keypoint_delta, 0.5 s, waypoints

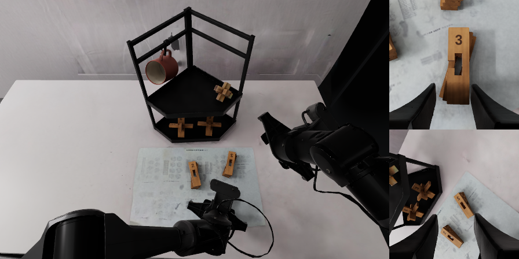R 185 453 269, -3 83 56, 59 47 -66, 41. L 64 680 178, 15 88 46, 93 3 -36, 39. Camera 715, -1 82 57, 100 1 0

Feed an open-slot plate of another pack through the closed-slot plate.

R500500500502502497497498503 L501501500509499497500501501
